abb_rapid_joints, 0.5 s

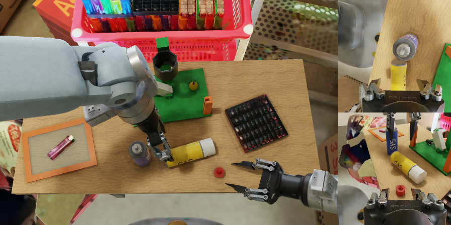R joints -148 12 80 129 42 1 -29, 260 -148 568, 27 77 -57, 94 -34 -1, 49. L joints 108 69 -71 -112 70 -39 -22, 323 7 612, -18 -27 -95, 93 26 -25, 79. Camera 136 -29 1364, 34 4 -94, -1 -100 -4
T_ROB_R: MoveAbsJ [-147.8,12.0,79.7,129.1,42.4,1.0,-29.1], vmax, fine, tool0;
T_ROB_R: g_MoveTo 48.7;
T_ROB_L: MoveAbsJ [108.1,68.5,-70.7,-111.8,69.9,-39.3,-21.6], vmax, fine, tool0;
T_ROB_L: g_MoveTo 79.2;

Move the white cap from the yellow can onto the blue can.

T_ROB_R: MoveAbsJ [-147.6,12.3,80.2,129.3,42.4,0.9,-29.5], vmax, fine, tool0;
T_ROB_R: g_MoveTo 50.2;
T_ROB_L: MoveAbsJ [105.6,75.8,-66.1,-109.4,67.4,-35.3,-25.4], vmax, fine, tool0;
T_ROB_L: g_MoveTo 80.2;
